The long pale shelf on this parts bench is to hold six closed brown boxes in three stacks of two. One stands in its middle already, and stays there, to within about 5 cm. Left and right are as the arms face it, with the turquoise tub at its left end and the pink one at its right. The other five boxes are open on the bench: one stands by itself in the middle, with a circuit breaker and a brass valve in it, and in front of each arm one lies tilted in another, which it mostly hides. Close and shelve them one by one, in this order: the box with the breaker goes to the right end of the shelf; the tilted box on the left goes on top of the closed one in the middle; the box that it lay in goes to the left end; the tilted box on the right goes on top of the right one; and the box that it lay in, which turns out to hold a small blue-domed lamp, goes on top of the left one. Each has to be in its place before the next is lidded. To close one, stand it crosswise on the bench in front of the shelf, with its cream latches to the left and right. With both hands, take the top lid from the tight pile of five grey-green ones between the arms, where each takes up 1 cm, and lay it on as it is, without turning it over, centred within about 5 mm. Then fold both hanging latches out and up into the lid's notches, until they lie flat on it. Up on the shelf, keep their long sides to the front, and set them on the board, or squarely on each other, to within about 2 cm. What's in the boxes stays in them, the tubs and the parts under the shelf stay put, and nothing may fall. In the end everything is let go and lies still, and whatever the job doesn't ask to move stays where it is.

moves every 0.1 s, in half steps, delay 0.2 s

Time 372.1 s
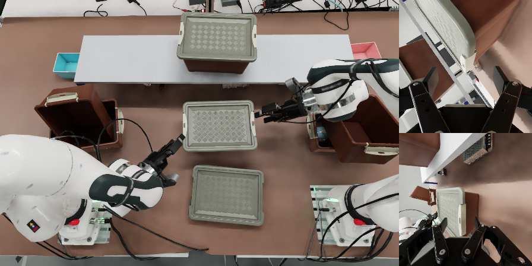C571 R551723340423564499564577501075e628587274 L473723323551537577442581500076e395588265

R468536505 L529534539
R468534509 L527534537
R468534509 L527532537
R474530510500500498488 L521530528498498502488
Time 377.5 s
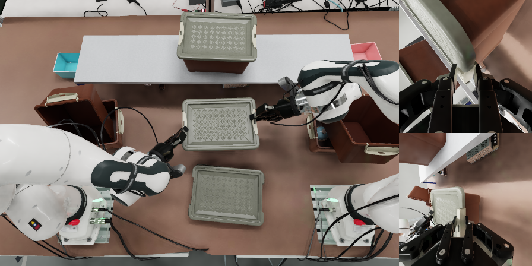C571 R545721340426567499567574501027e627587273 L478719329550540577438579500026e394588266

R496498500 L504500502
R496498500 L504500500
R496498500 L504500500
R496498500 L504500500
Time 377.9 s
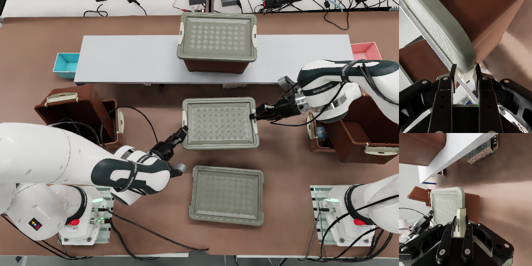C571 R545721340426567499567574501027e627587273 L478719330549540577438578499026e394588266

R496498500 L504500500
R496500498 L504500498
R494500498 L504502498
R494500498 L504502498
R494500498 L504502498
R500462498 L508464500
R506424496 L514426500
R510388496500502502490 L518388502
R512360492 L520360504504504498490
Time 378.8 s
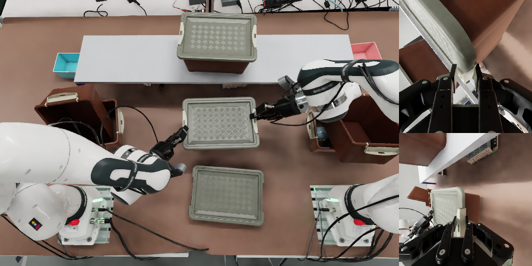C571 R545720340426568499568574501027e628587272 L479719330549541577438578498026e393588265

R514348486502504504490 L522346502506506498490
R518348480502504506490 L524342498508508498490
R520352478500504506490 L526346496506508498490
R522358478500504506490 L528352499506506498490
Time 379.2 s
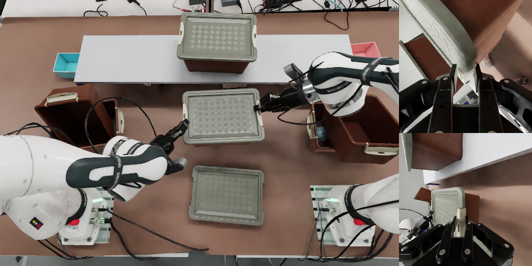C571 R546704342427569499569573500027e635586260 L480703332549542576438578496026e382586254

R528370483500504504490 L534362501506506500490
R534382485 L540372505506506500490
R546398489 L552388507506506500490
R556412493 L562402511504504500490
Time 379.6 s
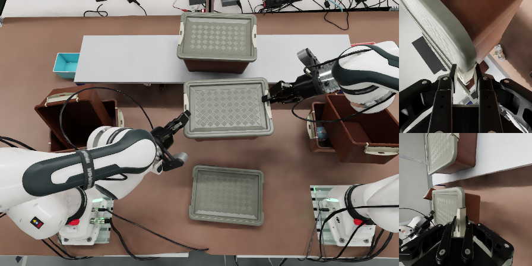C571 R550681341427568500568573500027e644588242 L484681331551541576439579498026e372588241

R568424499498504502490 L574416515
R574432505 L582428517
R584444510 L590446520
R592452512 L598462524
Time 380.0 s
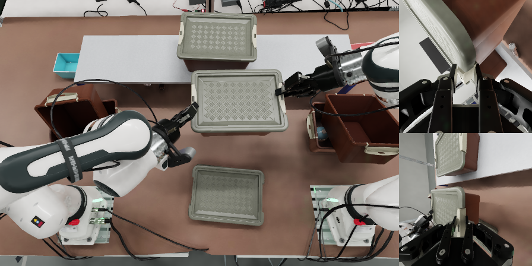C571 R558671340426568500568574500027e647591233 L491669331552540576439579500026e370588239

R572470513498506502490 L580482523
R578476515500506500490 L584492526
R582480517500506500490 L590496526
R572480517 L580496523
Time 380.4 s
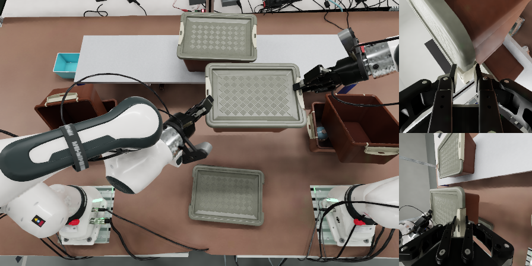C571 R569665340426567500567574500027e649593228 L502661332553539575440580501026e375587243

R582478519 L588492526
R588478520 L594492526
R576478519 L584494524
R582478519 L590494526
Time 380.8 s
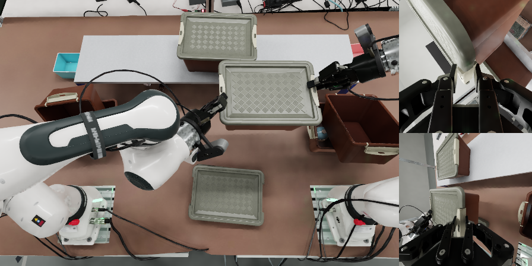C571 R579663342426567499567574499027e649594226 L513660333553539575440580501026e381586251

R588478520 L594494526
R576480517 L582496521
R582480519 L588496524
R586480524 L594496526
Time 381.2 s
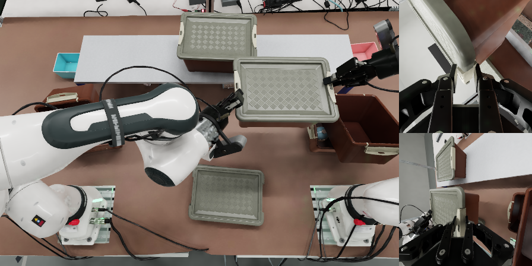C571 R591661343426567500567574499027e649594225 L524658335553539575440580501026e388586258

R572484521 L580500523
R577486531 L585502532
R581488539 L589506538
R565492537 L571510535
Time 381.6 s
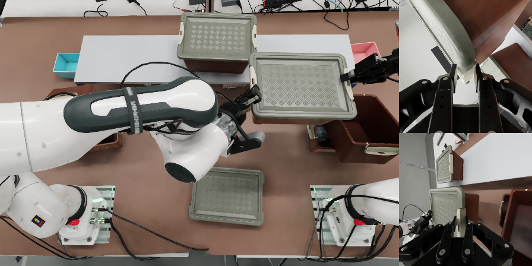C571 R602658344426567501567574499027e650594225 L535655337554539575440580502026e394588266

R569494547 L577514543
R573498553 L581516551
R557498547 L565516543
R563500555 L571518551
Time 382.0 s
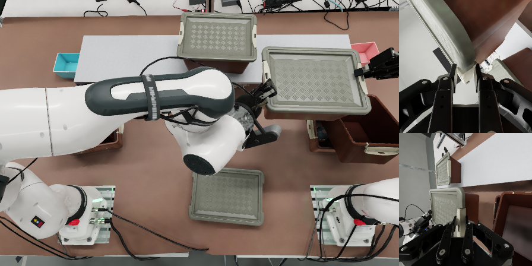C571 R612657348426567501567574498027e650593229 L545653341554539575440580502026e401591274

R567500561 L575520557
R553500551 L559520547
R555502563 L563524559
R557506573 L565528569
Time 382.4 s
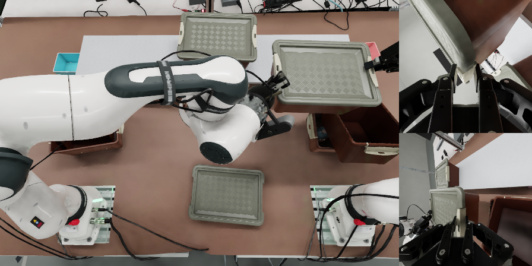C571 R620656353425567502566575498027e650590237 L554653347554539575440580502026e407595281

R545504563 L553526559
R545508575 L553528571502496504490
R542510587 L551530581504496504490
R535508579 L543528573504496504490
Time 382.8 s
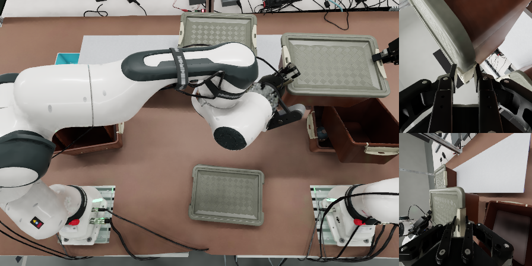C571 R628657361426568501568574497027e649588248 L561653355554540574440580501026e413601289

R536508589 L544530583504496504490
R540510595 L548532589504498504490
R535508583 L543530577504498504490
R538514589 L544536583504498504490
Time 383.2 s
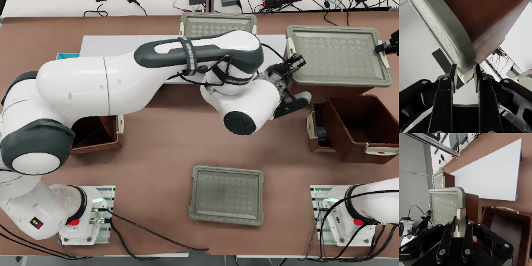C571 R633658371427568501568573497027e648586259 L566654364554540574440580500026e418607294

R538520593 L546542587504498506490
R533518579 L541540573504498506490
R532524585 L541548577504498506490
R532530589 L541556581502498506490
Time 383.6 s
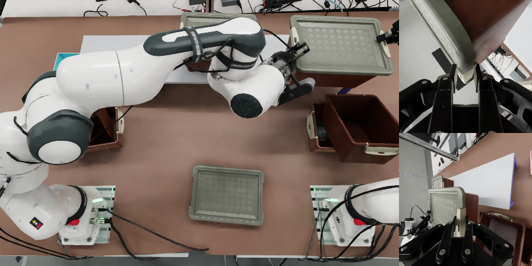C571 R637659380427568501568573497027e647587271 L570655374554539574440580501026e422614299

R527526574 L537552565
R529528577 L537554565
R529530575 L537556563
R525522560504498506490 L533548549
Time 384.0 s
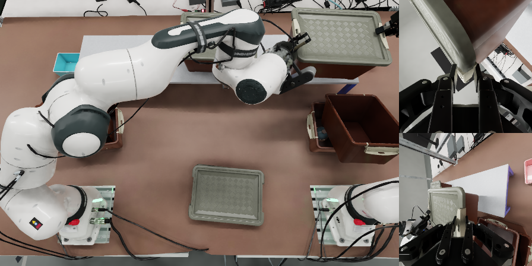C571 R640663390427569501568573497027e645589283 L574659385553539575440580501026e427622304

R521528554504498506490 L529554543
R515530548504498506490 L525556534
R511530542504498506490 L521556530
R509524532504498506490 L518550518
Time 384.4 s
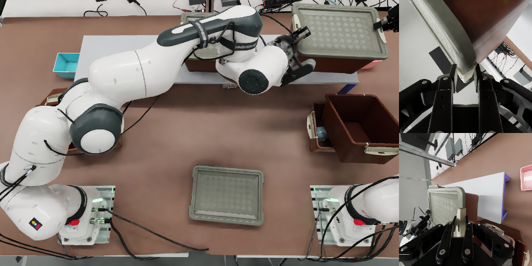C571 R643666398427569501569573497027e643593293 L576662392553540575440580501026e431631307

R507522528504498506490 L516548514
R506520526504498506490 L516544512
R506518526504498508490 L514544510
R506520526504498508490 L514544510
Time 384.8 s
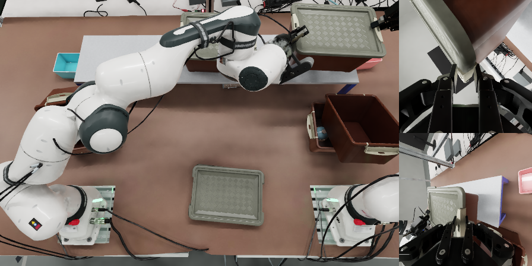C571 R643669402428569500569572496027e643595297 L577665396553540575440580501026e432635308

R504518522504498508490 L514542506
R504518522504498508490 L514544506
R504518522506498508490 L514546506
R504516520506498508490 L514544504
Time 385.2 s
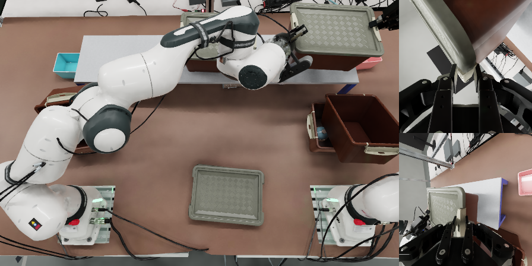C571 R643671404428569500569572496027e643596300 L577667398553539575440580500026e433638309

R504514516506498508490 L514540500
R504512514506498508490 L514538498
R502508512506498506490 L512536496
R502508512506498506490 L512536494
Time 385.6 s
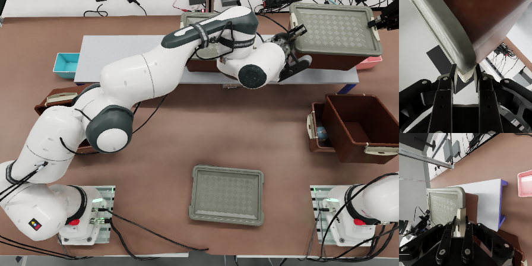C571 R644672405428569501569572496027e643597301 L577668400553539575440580501026e434640309

R502508510504498506490 L512536494
R502506510504498506490 L510534494
R500504508504498506490 L510528494
R498498506 L506518494
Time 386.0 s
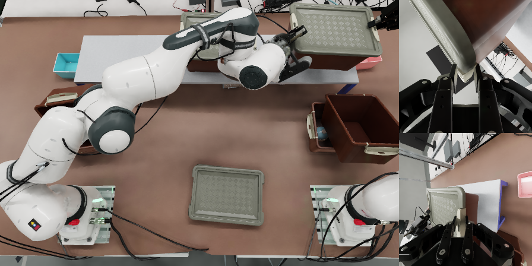C571 R644673405427569501568573497027e643597302 L577669400553539575439579501026e435641309

R496494506 L504506494
R492492504 L502498494
R492492502 L500496494
R492494500 L502496494
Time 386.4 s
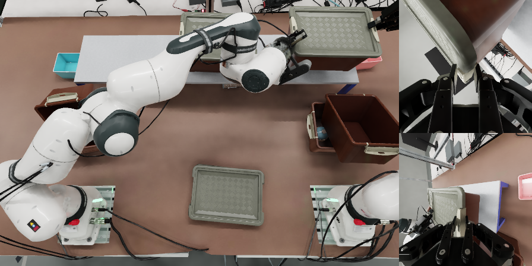C571 R645674406426567501567574499027e644598303 L578673400552540576438578501026e436644308

R492496498 L502498492
R492498498 L502498492
R492498498 L502498492
R492498498 L502498494
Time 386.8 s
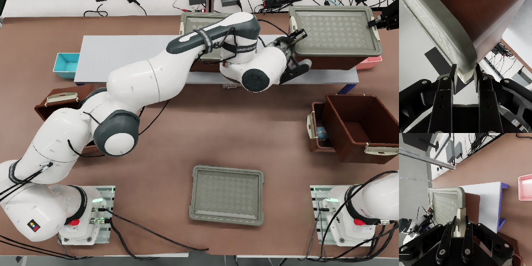C571 R645673407426567501567574499027e644598304 L578672400552540576438578501026e436644308

R492498498 L500498494
R492498498 L500498494
R492498498 L500498494
R492498498 L500498494
R492498498 L502498494
R492510498 L502508494
R492520498 L502520494
R492530498 L502530494
R492540498 L502538494
R494544496 L502542494
R494546496 L502540494
R494540496 L502536494
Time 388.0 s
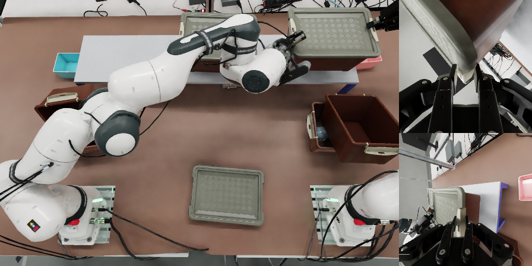C571 R645676407426567501567574499027e644599305 L578676400551541576437578500026e436645308

R494536496 L502532496
R494532496 L502528496502502496490
R494532496 L502528496502502494490
R494532496 L502528496504504494490
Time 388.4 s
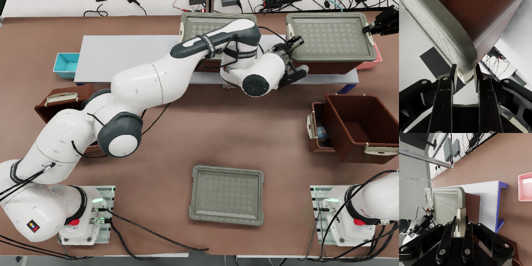C571 R645681407426567500567574499027e643600306 L578681400550542576437577499026e437646308

R494534494 L502530498504504496490
R494526494 L502520498502504496490
R494520494 L502512496
R494514494498502496490 L502510498
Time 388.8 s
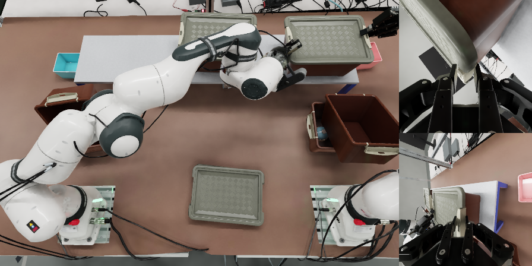C571 R645685407426567501567574499027e643601307 L578684400550542576437578499026e437647308

R494514494498502490490 L502510498
R494514494498502486490 L502510498
R494512492498502480490 L502510496
R496514488496502478490 L502508496
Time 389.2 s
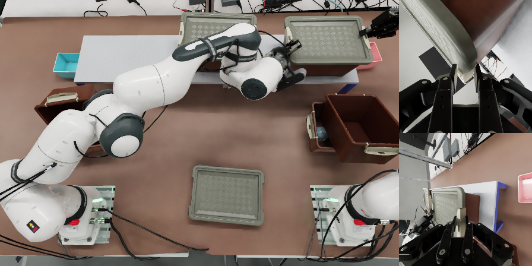C571 R645685408426567501567574500027e643601307 L578685400550541576437578499026e437647308

R494512486494504476490 L502508494
R494512484494504482529 L500506496500502500530
R494510482494504486529 L500506496500502500530
R494510480494504490529 L500506496500502500530
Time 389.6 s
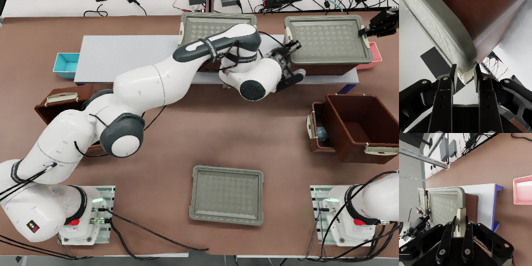C571 R645686409431572502572569501027e642599306 L578685400551540576438579500026e437648309

R500512482494504490522 L496508500502500502521
R516516482494506490508 L492510506502498504509
R526520484494506488500 L490508508
R526516484494506490500 L490506508
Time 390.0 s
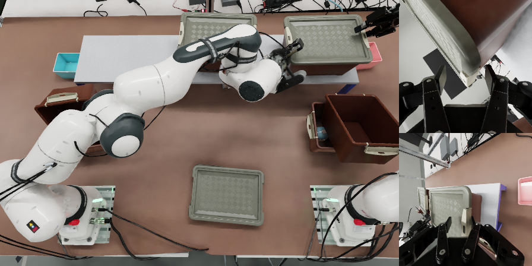C571 R641685408431573501573569502056e641598304 L580685398554539575439579502056e437648309

R520510488496504492500 L492502508
R512504494 L492500506
R506502498 L494500504
L496498502
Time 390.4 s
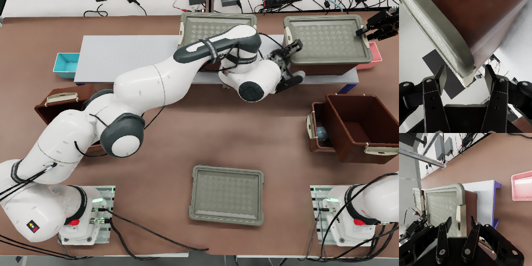C571 R643687406434575501575566498055e641598303 L579686399553540575439579502056e437648309

hold
hold
hold
R510492502 L494494486
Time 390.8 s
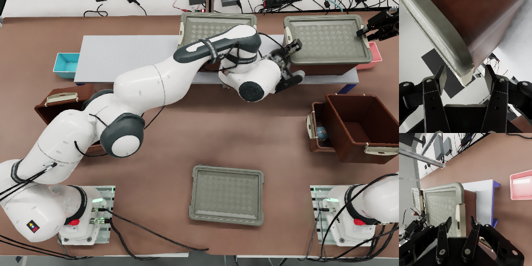C571 R644687406435576501576565498055e641597302 L578686399552540575438579501056e437647309

R520480502 L490490474
R534460501 L487488448
R546442501 L485484428
R560420501 L484478398
R572410501 L482472374
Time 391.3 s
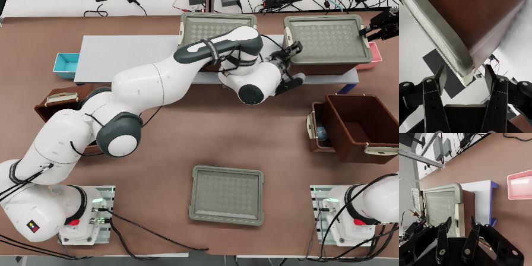C571 R646685406436576502576564498055e641597302 L578685395553539575439579502056e436643308

R556432501 L484478402
R536460503 L483484440
R514486504 L484492478
R502500504 L488502500
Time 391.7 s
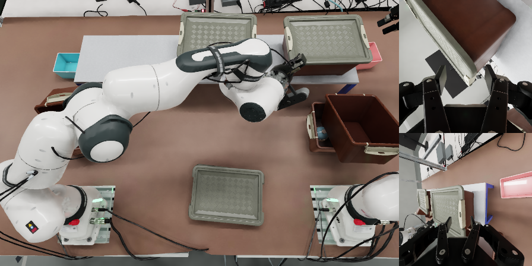C571 R655674406435576503576565498055e644597301 L578682380553540575438579502056e434631303

R500502504 L494504504
R502502506 L500504502
R504502508 L504500498
R506502506 L506496496
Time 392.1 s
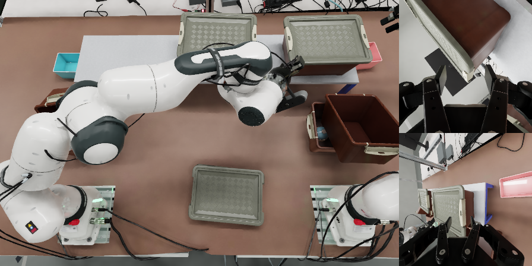C571 R655673405435576502576565498055e644597302 L576682379552540576438578502056e433627301

R504500504 L506496496
L506496496
R500496500 L506496496
R498496498 L506496496
